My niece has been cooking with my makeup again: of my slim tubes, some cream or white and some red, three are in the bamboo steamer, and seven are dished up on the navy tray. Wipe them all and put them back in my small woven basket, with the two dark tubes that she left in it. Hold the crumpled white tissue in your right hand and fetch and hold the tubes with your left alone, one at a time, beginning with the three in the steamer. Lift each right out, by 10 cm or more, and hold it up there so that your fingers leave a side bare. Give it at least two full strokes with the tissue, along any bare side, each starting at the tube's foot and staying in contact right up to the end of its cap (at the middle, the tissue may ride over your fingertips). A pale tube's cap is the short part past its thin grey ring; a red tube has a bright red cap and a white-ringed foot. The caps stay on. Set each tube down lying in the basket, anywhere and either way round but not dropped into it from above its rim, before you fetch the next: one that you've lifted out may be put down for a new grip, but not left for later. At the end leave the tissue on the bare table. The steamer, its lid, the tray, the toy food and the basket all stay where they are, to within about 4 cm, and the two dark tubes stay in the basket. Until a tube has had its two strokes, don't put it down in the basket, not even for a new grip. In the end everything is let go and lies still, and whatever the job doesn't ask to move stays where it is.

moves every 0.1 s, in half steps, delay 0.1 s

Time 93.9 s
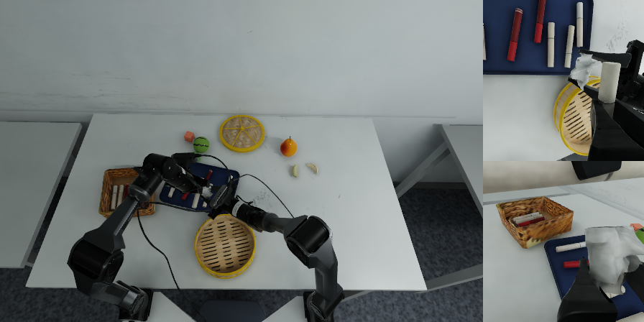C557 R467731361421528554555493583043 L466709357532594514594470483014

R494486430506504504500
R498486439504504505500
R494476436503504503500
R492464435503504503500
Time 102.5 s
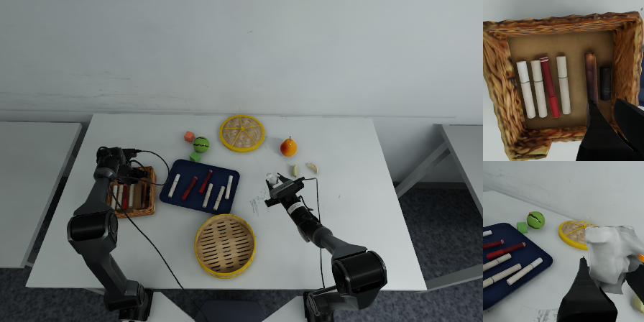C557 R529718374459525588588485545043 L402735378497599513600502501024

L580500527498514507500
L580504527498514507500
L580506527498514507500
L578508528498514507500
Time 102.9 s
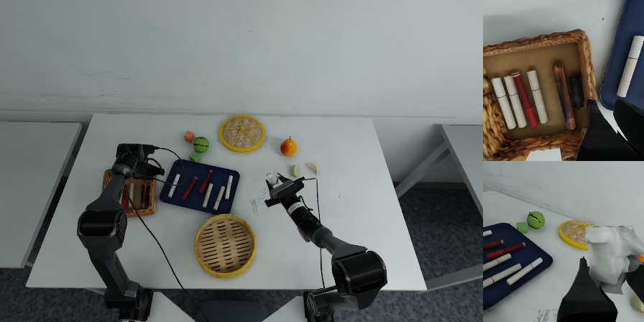C557 R529718374459525588588485545043 L416735383496599514600505492024

L573522525498514507500
L568538523498514507500
L550552516498512507500
L533556516502510506500
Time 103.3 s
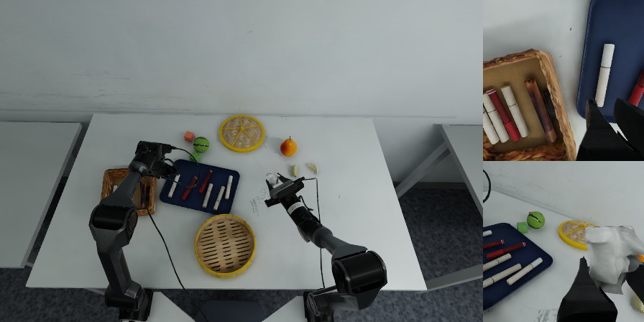C557 R529718374459525588588485545043 L427740386494599512598508483024

L520552514502508506500
L512538509502506506500
L510534503499504504500
L507532502
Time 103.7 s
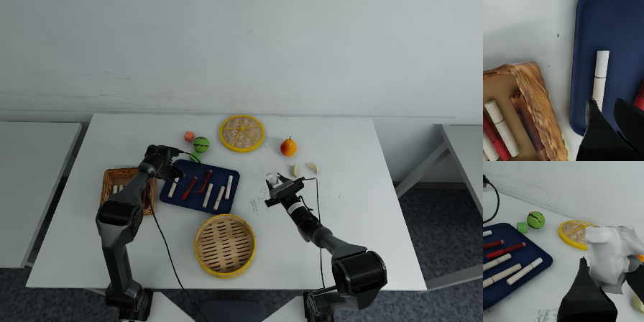C557 R529718374459525588588485545043 L429746388493599514598509480024

L507532502
L507532502499502503500
L507528502
L507526502501504504500
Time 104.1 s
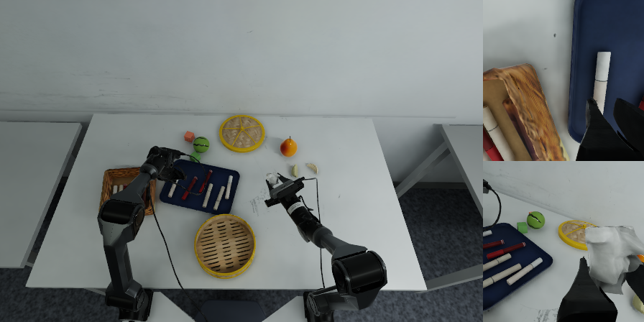C557 R529718374459525588588485545043 L430750388493599514597509480024

L507526502
L506526500
L504520501
L504514501
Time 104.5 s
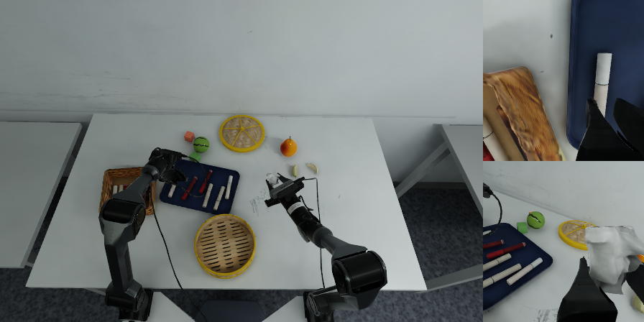C557 R529718374459525588588485545043 L430752388493599515597510479024

L504510501
L504510501
L504508501
L504508499
L502508499
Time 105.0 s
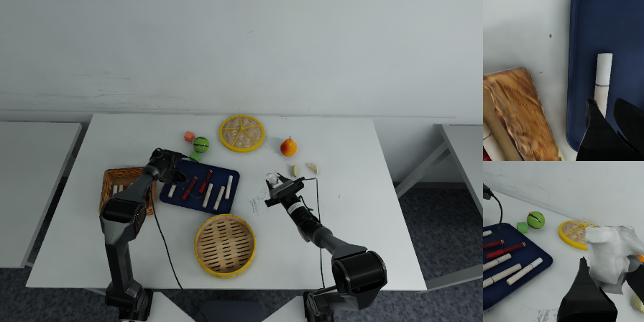C557 R529718374459525588588485545043 L430753388493599514597511478024

L502504499
hold
hold
hold
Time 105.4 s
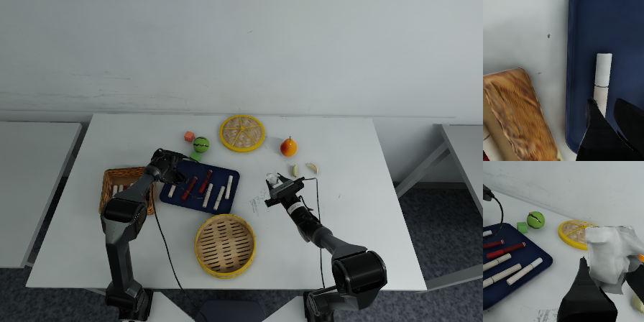C557 R529718374459525588588485545043 L431754388492599514597511478024

hold
L499506503
L498510505499500504500
L498510505
L498510507
L500508511501502504500
L501504510
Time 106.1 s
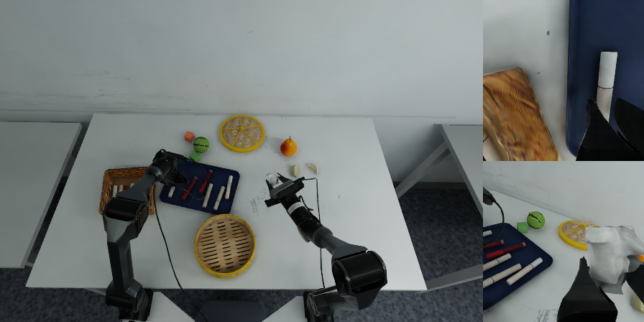C557 R529718374459525588588485545043 L430756388490599513597513478024

L502504512
L503504514
L502502512
L502504512
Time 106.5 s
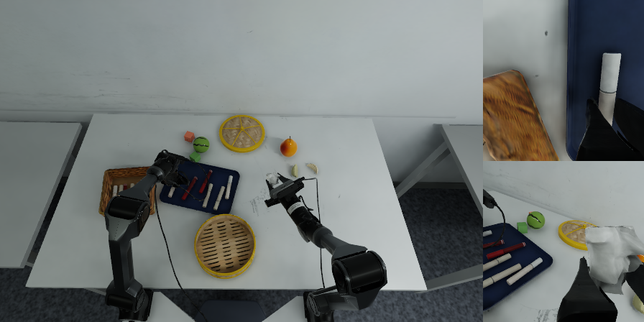C557 R529718374459525588588485545043 L430758388489599512596514477024

L501506510
L501504508
L500500506
L499498504
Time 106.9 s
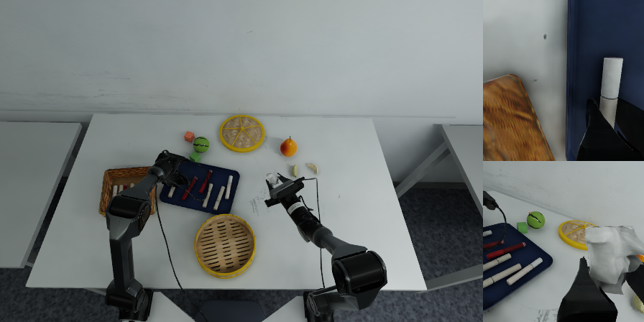C557 R529718374459525588588485545043 L430759389489598514596514477024

L499498504
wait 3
L501498504
L501498504
hold
hold
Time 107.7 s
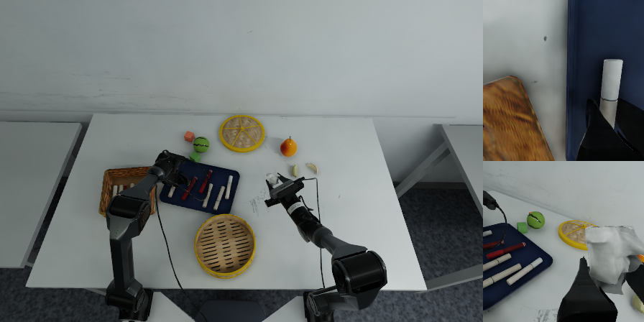C557 R529718374459525588588485545043 L430759389489598514596514477024

hold
hold
R487502492500496500500 L500498500500500500477
R475506483501494502500 L500498500500500500477
R454510472499488503500 L501482496500500500487
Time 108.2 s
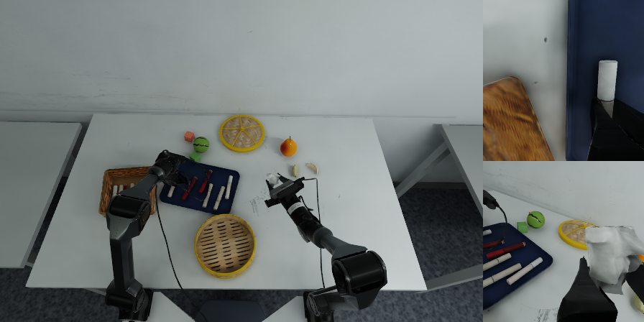C557 R528718373459525588588485546043 L430759389489598514596514477014

R437510461501484502500 L504466492500500500487
R437510461501486502500 L506438487501500496487
R443510465500486500500 L509416484501498491490
R451508469500488500500 L512406481500500487490
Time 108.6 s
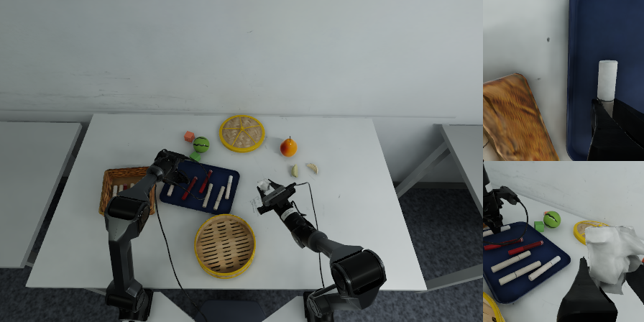C557 R519720367452525584584486552043 L431753389490598515597514478014

R451510469500488500500 L518408474498500482490
R448512468500488500500 L525412468497500480490
R451512471501490502500 L524416466497498480490
R448516468498488501500 L534424458497498480490
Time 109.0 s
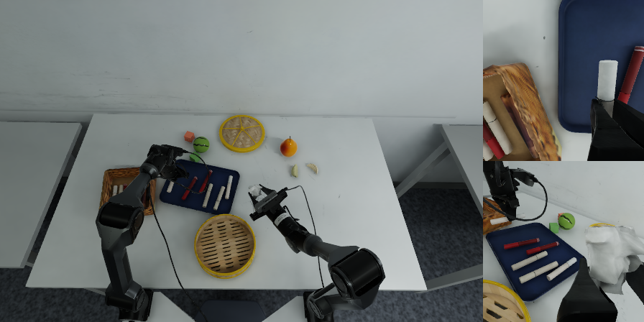C557 R511720361446524581581487558043 L435739385498599514597505478014

R443520465498486501500 L543430453497498480490
R451518471497488499500 L538446459498498484490
R448520468497488499500 L546456452498500484490
R442520461498486501500 L556462442496498482490
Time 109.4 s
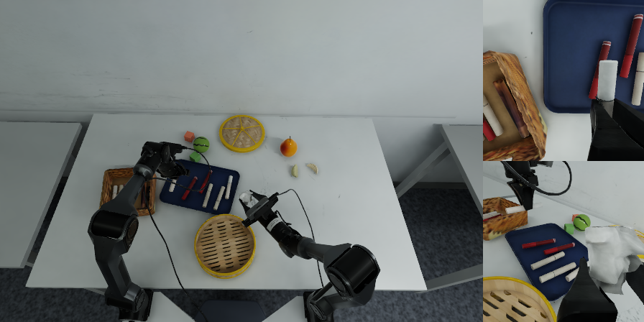C557 R503722356441524577577488563043 L440729380506599516598497479014

R454516472498490501500 L543474453495498485490
R451516471500490500500 L546472452495498485490
R443518465500486500500 L551470446496498482490
R432518458500484500500 L562462435495498480490
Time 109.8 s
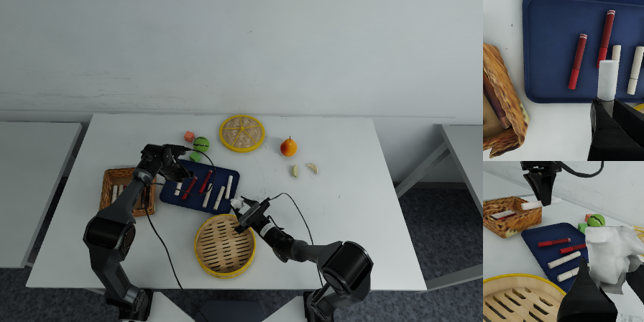C557 R495725351436525573573489568043 L447725374513598515598490480014

R425516457500484500500 L565458432495500479490
R448510472500488500500 L546472450495500485490
R446510479501490502500 L544470450495500485490
R438510482501488502500 L549464447496498482490
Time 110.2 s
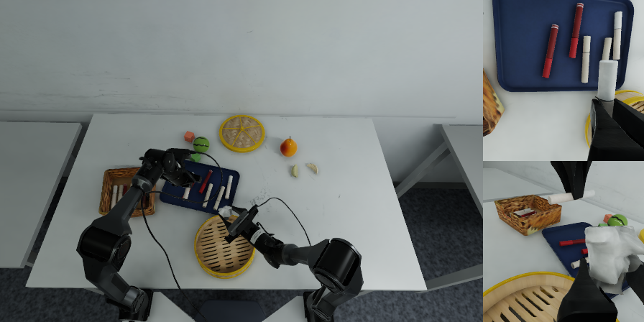C557 R486727345431525568567489573043 L456719367521597515596482481014

R445508483501488502500 L541468454495498485490
R446506492501488502500 L539464454495498485490
R446506498499490503500 L537464455495500487490
R444506499499490503500 L537462455497500486490
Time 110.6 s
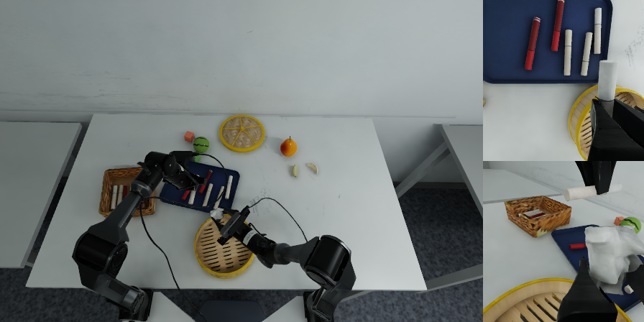C557 R478728344427524564564490576043 L462714361528595515595475482014

R454506495500490500500 L529468462496500489490
R458504496499488498500 L518480474497500491490
R460502495497488499500 L508490482496500495490
R462500494497490499500 L506492487
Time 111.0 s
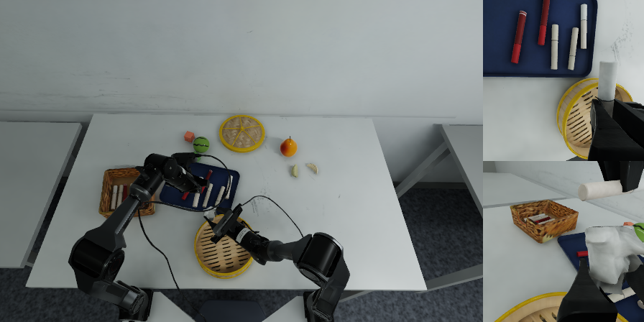C557 R472727344424523561561490579043 L465710358531594515594472483014

R468502494497492499500 L506494487
R473502497497492497500 L506492487
R473504495497492497500 L504492488
R473504495499492498500 L503494490
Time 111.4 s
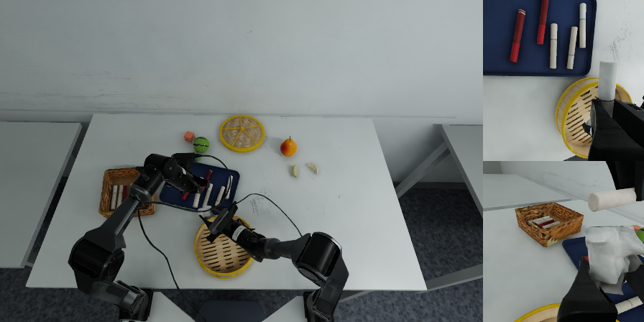C557 R469726345423524559559491580043 L466710357531594514594471483014

R473502495499492498500 L502496495
R477504495499494498500
R483506495
R487508494
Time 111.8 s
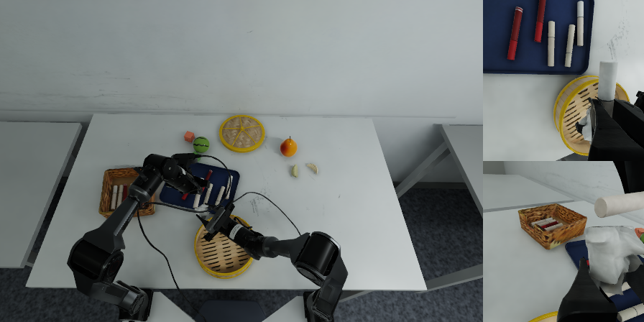C557 R467725345422523558558491581043 L466709357532594513594470483014

R489508493
R489508493
R489508493
R492506494
R494504496
R497502497
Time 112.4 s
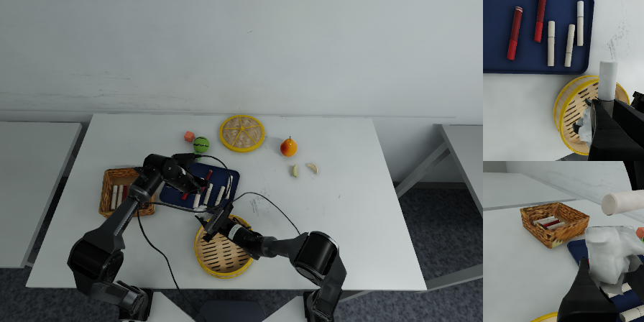C557 R466726344422524557557491582043 L466709357532594513594470483014

hold
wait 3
R493474498
R485450495
R490456495
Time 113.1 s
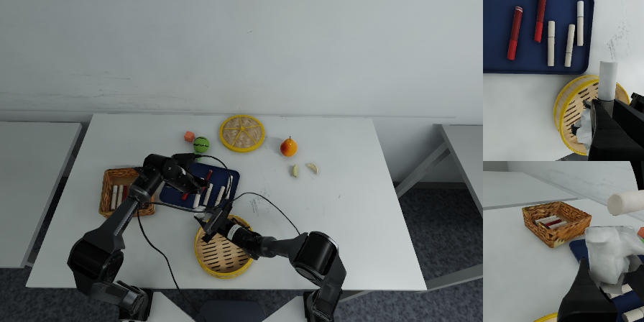C557 R464725343421526556555491583043 L466709357532594513594470483014

R497470499
R505480513
R505478526
R507476544
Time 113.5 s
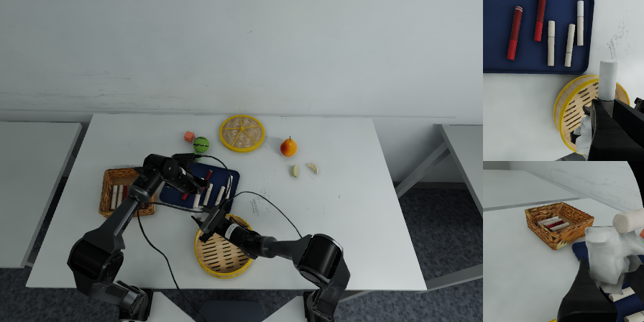C557 R463723344421527555555491583043 L466709356532594513594470483014

R511476562
R512476574
R514476580
R512476581
